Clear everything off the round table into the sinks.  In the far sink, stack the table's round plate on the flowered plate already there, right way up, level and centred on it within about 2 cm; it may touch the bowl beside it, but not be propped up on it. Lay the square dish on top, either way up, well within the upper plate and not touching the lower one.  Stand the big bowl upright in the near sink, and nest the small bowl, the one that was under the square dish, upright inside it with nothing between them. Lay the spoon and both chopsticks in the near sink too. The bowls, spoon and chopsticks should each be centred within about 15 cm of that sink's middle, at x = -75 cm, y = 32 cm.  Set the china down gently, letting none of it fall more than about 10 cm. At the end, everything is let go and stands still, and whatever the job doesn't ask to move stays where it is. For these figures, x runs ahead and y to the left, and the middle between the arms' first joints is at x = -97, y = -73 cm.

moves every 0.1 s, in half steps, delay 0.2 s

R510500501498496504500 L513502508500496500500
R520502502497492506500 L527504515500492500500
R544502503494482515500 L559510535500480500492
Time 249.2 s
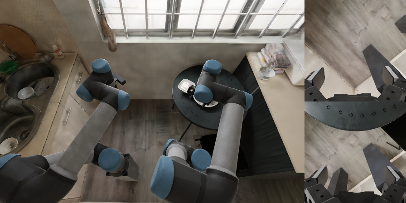C560 R562699361499600496575498434085 L439698365501600497575498433085

R566504503491472523500 L587516552500472500492
R593504500494464532500 L625524574500460500483
R613502498496456540500 L653530589500450500483
R626500492503454545500 L676534600500444500481
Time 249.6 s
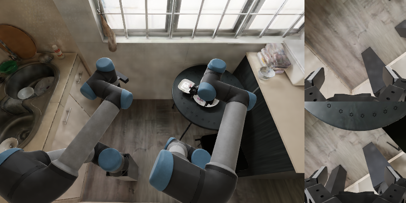C560 R566699362495600494579500439085 L444699369501600498579498439083

R634498487509452549500 L690536604500440500484
R639496481517452550500 L698540604500438502483
R642494475525454551500 L702542603500436502486
R644492468535456550500 L704544599500436502484
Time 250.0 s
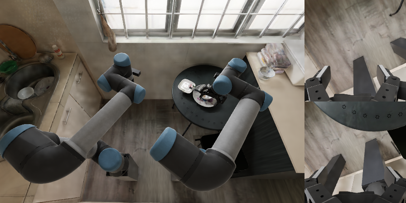C560 R581699361479597491588515455085 L464702380501600498590498457066

R645490462541458549500 L705546595500434502487
R648488452549462544500 L707546591500434500486
R649486446556466540500 L707548589502434500489
R650482436565468533500 L710550586502434500488
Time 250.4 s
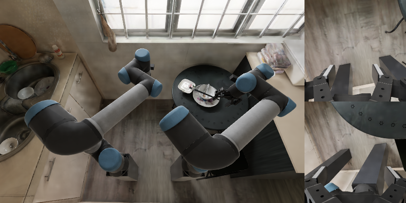C560 R598698358461592497589538475085 L488707393501600498599499483053

R651482430569472530500 L710552584500436502491
R652480418576476523500 L712552580500436502490
R651478410579480515500 L713554576500436502492
R650476398584484507500 L713556572500434502492
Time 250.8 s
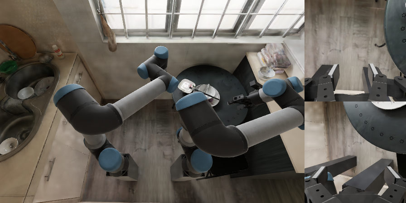C560 R616696351446584512584554499085 L513712403501600499599499510042

R649476390587488500500 L714558568500434502494
R646474377590492490500 L714560562500434502494
R646474367590496484500 L715560558500436502495
R641474353589500474500 L715562554500436502500
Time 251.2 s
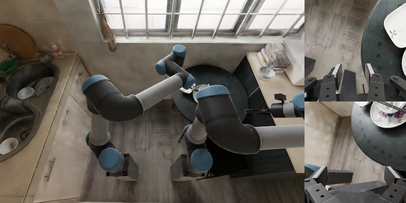C560 R634693340441573534581554524085 L538718413501600500593499537035

R636472340588504466500 L716562550500436502500
R625474337583508459500 L716564546500436502500
R613476335578512454500 L714566544500436502500
R590480359561512458500 L699562538500440502500
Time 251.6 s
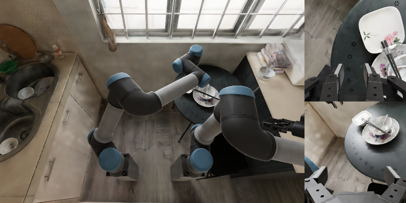C560 R651690323446560559584534542085 L564724420501600500580499560031

R569484383548512465500 L684560532500444502500
R545490420531508477500 L648550523500456502500
R526494451518506486500 L615542517500466502500
R513498473511504493500 L576530508500478502500
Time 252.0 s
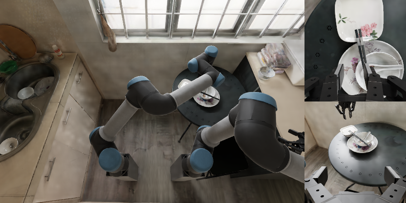C560 R663687306459550576590507544085 L589731425501600500562499578030

R506500487504502496500 L544522503498486502500
R503500494 L522516500498492502500
L510512499
L504510498
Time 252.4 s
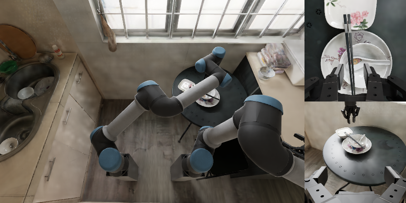C560 R665686302463547580591500542085 L600734427501600500553499585030

L502508496
L500508496
L500506496
hold
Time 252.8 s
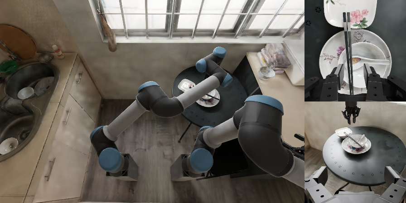C560 R665686301463547580591500542085 L601735427500600500551500586030

hold
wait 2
L504514496
L509526491
L521556478502498500500
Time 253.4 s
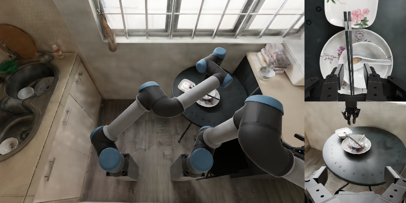C560 R665686301463547580591500542085 L601736427500600499551501586030

L530584467
L539608460502496500500
L543622455500494500500
L538624462
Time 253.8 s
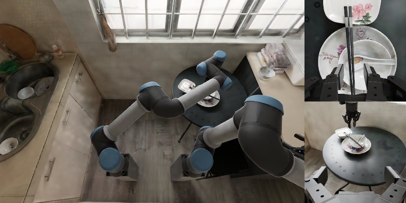C560 R665686301463547580591500542085 L603742424499600500551501586030

L532626467
L521610478
L513592487
L507564493
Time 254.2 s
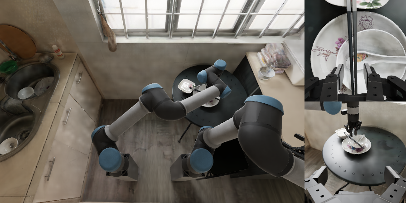C560 R665686302463547580591500542085 L607756420499600500549501587030

L502540496
L502522498
L500512500
L500508500
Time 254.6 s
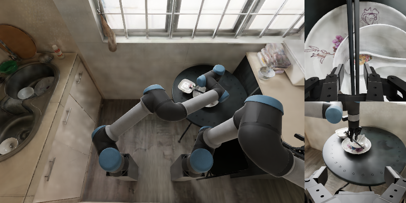C560 R665686302463547580591500542085 L609765418499600499549501587030

L500506500
L500504500502500500470
L500504500502500500470
L500502500500500500470
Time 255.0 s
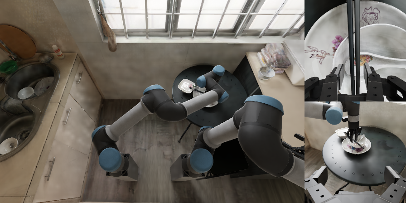C560 R665686301463547580591500542085 L609766418500600499549501587030

hold
L500498502500500500479
L500498502500500500490
L500484502500500500489
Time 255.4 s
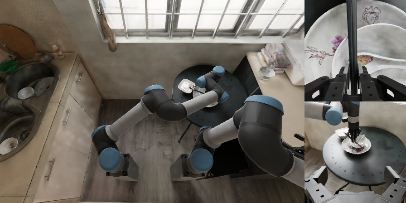C560 R665686301463547580591500542085 L609767418499600500549500587011

L500468502500500500489
L500438502
L502408502
L502400502
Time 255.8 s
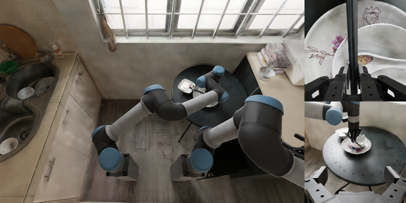C560 R665686301463547580591500542085 L608766418499600500549501587011

L502400502
L502420502
L502440502
L502458502
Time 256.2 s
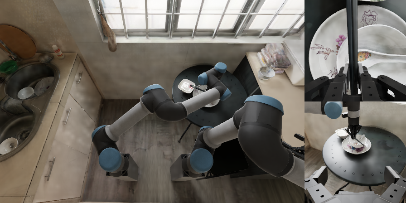C560 R665686301463547580591500542085 L608758418499600499549501587012

L502468502
L502474502
L502480502
L502486502
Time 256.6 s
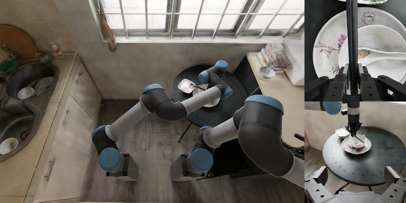C560 R665686301463547580591500542085 L608754418499600499549501587012

L502492502
hold
hold
L500504500
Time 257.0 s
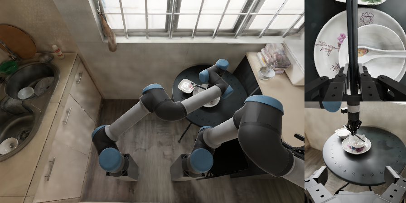C560 R665686301463547580591500542085 L609751418500600500549500587012

L498506500
L498506500
L498506500
L498506500
L498506500
L498506500
L500504500
hold
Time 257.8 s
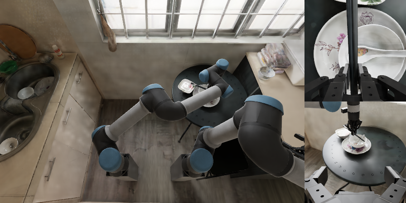C560 R665686301463547580591500542085 L609751418500600500549500587012

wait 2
L484496498
L470490495
L435474487
L404456479
L358440470502492498490
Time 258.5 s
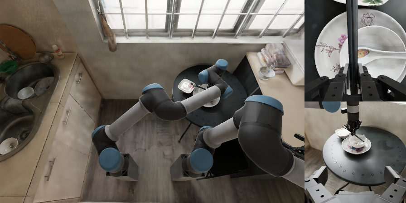C560 R665686301463547580591500542085 L607752418499600500549501587012

L323430462502484498490
L292430455502470498490
L272434451504458498490
L258442447504446498490
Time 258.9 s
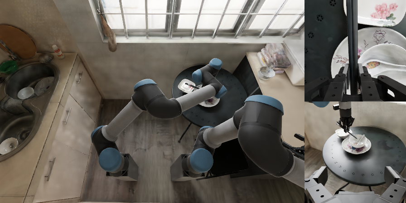C560 R665686301463547580591500542085 L593746415499600500547501588012

L250448446506438499490
L247454444506432499490
L245458443506430499490
L244462445506428499490
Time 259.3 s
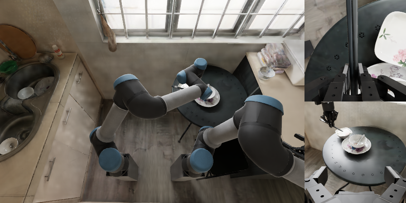C560 R665686301463547580591500542085 L565739409499600501528499596012

L244466445506430499490
L244470447506430499490
L242472447506432499490
L242476449506434501490
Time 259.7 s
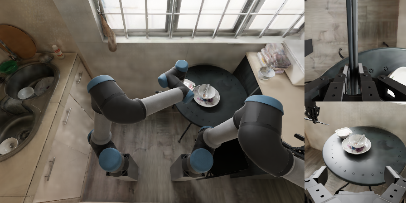C560 R665686301463547580591500542085 L535735403499600503499497600012

L242478449506438501490
L242482449504440500490
L242486451504442500490
L242488451504442500490
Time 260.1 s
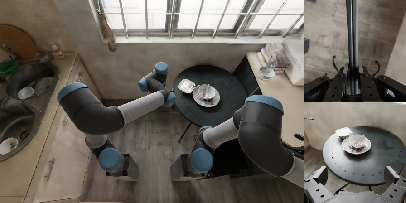C560 R665686301463547580591500542085 L504732397498600505472495596012

L242488453504442500490
L242488453504442502490
L242490453504442502490
L242490453504442502490
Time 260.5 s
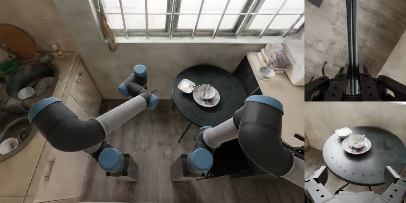C560 R665686301463547580591500542085 L473730392496600506450493587012

L242490453504442502490
L242490453504442504490
L242490453504444504490
L242490453504444504490
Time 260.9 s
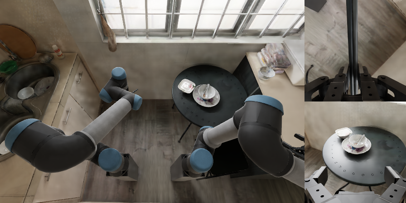C560 R665686301463547580591500542085 L442729387494600506431491572012

L242490453502444504490
L242490451502444504490
L242488451502444504490
L244488449502444504490
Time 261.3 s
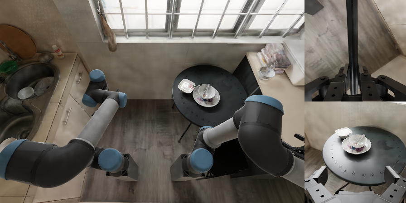C560 R665686301463547580591500542085 L411728382491599505417489554012

L244488447502444504490
L245488443502444504490
L247488440502444504490
L248488436502444504490
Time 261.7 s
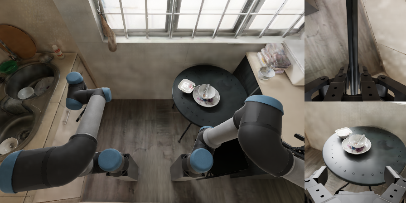C560 R665686301463547580591500542085 L381727376488599503406488533012

L250488432502446504490
L252488428502446504490
L255488424502448504490
L255488422502448504490
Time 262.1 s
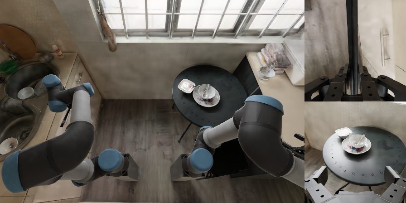C560 R665686301463547580591500542085 L351726369486599500402486511012

L255488421502448504490
L257488421500448504490
L259488419500448504490
L279490425500452504490
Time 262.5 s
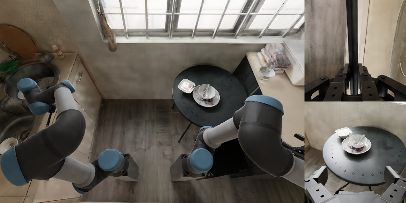C560 R665686301463547580591500542085 L322724360485599498402485489012

L296492431500456504490
L337494444500464504490
L372496456500472502490
L415496470500480502490
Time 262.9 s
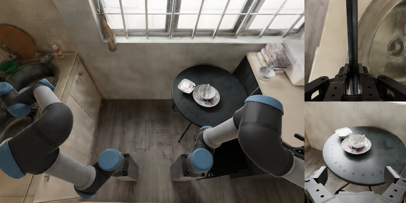C560 R665686301463547580591500542085 L295723352484599495406483470012

L450498482500488500490
L473498491500492500490
L487498494
L492498497
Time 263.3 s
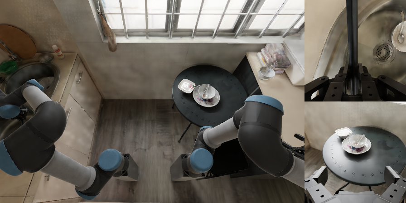C560 R665686301463547580591500542085 L283723348484599493409483461012

L496500500
hold
hold
hold
